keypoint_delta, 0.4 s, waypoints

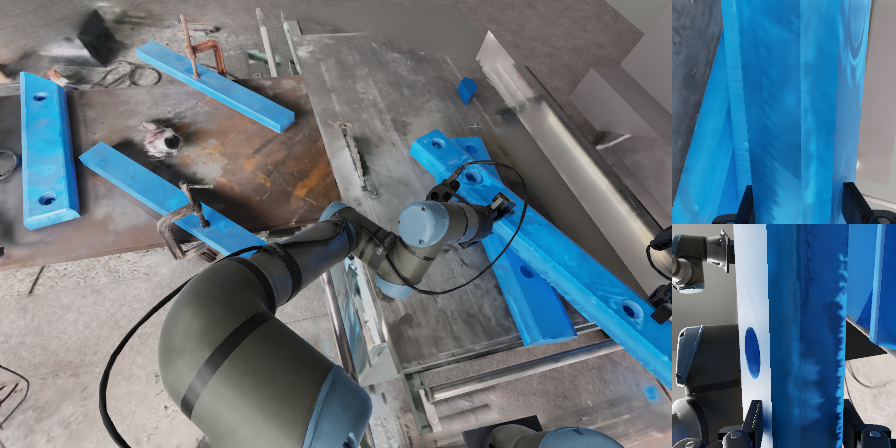R 678 640 235, -70 44 -56, 34 90 28, 52. L 424 642 449, 78 48 41, 38 -87 31, 57. Camera 799, 8 84 54, 100 -9 0

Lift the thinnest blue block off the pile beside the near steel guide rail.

R508528413509537518482465495 L514528430489536480518466505
